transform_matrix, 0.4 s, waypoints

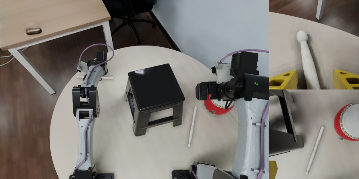R 277 -280 302, 44 -1 -90, -1 -100 0, 94. L 577 308 19, 30 67 -67, 94 -31 11, 39. Camera -34 17 889, 50 0 -87, -4 -100 -2
right matrix: 0.898 -0.012 0.441 0.277 -0.009 -1.000 -0.008 -0.280 0.441 0.003 -0.898 0.302; gripper: 0.094
left matrix: 0.134 0.944 0.303 0.577 0.670 -0.311 0.674 0.308 0.730 0.113 -0.674 0.019; gripper: 0.039

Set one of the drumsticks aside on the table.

left matrix: 0.134 0.943 0.304 0.575 0.670 -0.312 0.673 0.308 0.730 0.113 -0.674 0.015; gripper: 0.037
